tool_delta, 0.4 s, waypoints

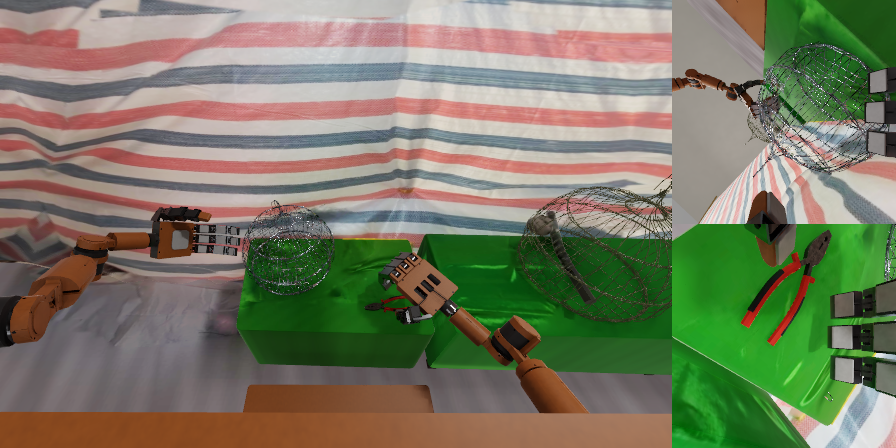R 200 817 426, 1 100 1, -18 2 -98, 68, tips -132 -45 138, -170 -124 133, -146 -153 131, -122 -178 118. L -410 659 608, 90 -35 -26, 33 94 -12, 115, tips -132 41 142, -207 171 112, -182 201 111, -153 225 99. Base. Camera 845, 0 73 69, 100 1 0

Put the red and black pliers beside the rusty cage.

R499498502500500500499t500500500i500500500m500500500r499499500 L499505498500500500499t500500500i501500500m500500500r500500500 B500500500
